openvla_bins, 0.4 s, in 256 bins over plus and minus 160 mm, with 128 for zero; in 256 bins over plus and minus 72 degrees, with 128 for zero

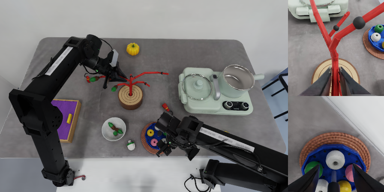R 103 200 676, -9 41 91, -74 59 -34, 45. L -87 -76 683, 74 38 56, -10 88 -47, 8. Camera 770, 4 -46 -89

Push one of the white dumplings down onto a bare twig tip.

127 134 142 134 123 130 126 128 128 128 128 128 128 0
